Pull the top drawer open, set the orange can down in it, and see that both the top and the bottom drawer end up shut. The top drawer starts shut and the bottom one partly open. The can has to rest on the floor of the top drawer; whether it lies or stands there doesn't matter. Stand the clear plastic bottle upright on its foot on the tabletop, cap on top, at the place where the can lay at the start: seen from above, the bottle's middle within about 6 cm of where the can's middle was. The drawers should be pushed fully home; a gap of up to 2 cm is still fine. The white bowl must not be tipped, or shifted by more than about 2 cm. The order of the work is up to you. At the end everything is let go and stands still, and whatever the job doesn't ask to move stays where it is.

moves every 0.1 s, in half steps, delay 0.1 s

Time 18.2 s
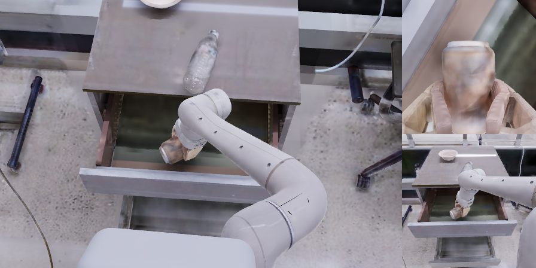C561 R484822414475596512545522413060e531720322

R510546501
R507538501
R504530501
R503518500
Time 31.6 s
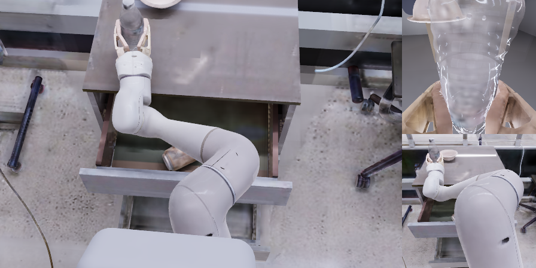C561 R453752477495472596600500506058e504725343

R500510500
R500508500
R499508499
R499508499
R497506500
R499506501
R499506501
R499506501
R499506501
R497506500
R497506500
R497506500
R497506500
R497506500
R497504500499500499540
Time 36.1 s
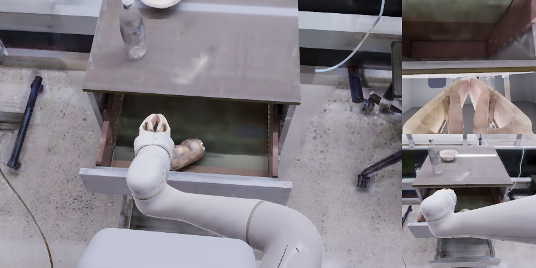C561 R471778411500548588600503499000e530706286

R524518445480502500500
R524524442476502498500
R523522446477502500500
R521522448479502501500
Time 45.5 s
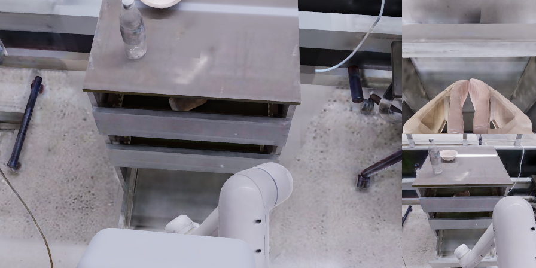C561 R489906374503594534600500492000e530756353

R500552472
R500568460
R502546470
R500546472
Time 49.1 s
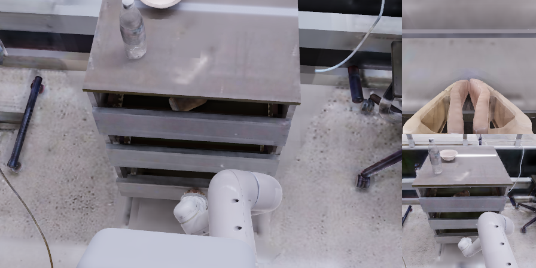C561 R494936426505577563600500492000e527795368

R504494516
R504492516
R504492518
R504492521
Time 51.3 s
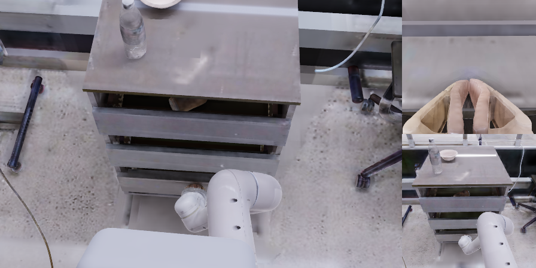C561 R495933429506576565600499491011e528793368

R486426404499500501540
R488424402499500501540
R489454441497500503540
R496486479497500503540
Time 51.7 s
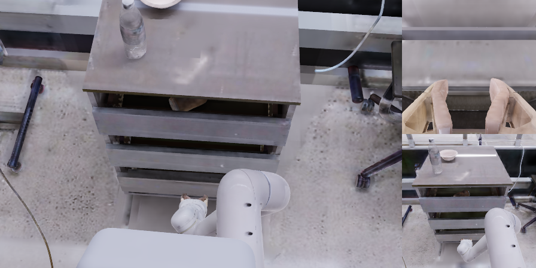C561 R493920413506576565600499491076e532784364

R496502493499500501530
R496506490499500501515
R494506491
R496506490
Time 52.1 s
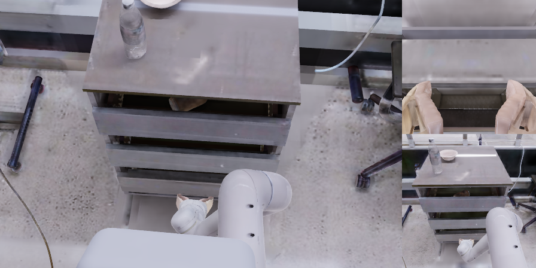C561 R493919413506576565600500491104e532782363

R496506490
R496506490
R496504490
R496504490
R497504494
R497504494
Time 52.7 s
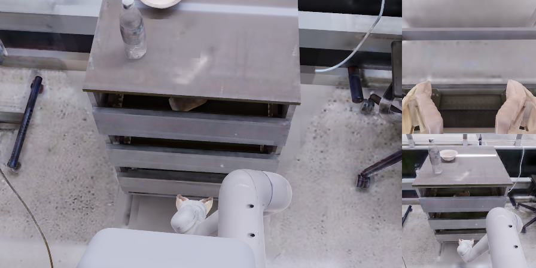C561 R493920413506576565600500491104e532782363

R497504494
R497504494
R497504494
R499502496
R500502497
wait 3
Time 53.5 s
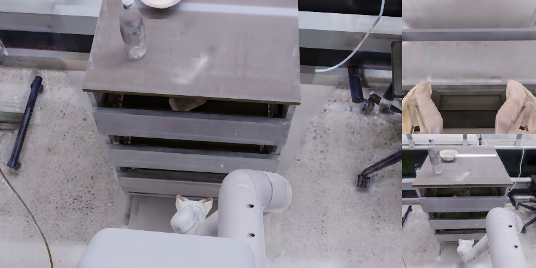C561 R493920412506576564600500491104e532782363

hold
hold
hold
hold
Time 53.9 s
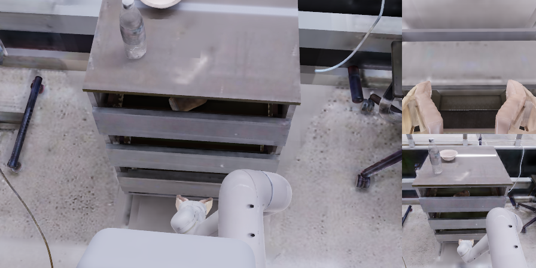C561 R493920412506576564600500491104e532782363

hold
hold
hold
hold
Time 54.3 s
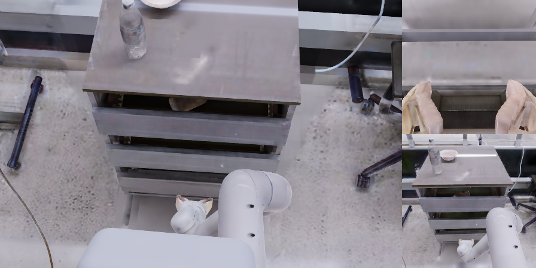C561 R493920412506576564600500491104e532783363

done
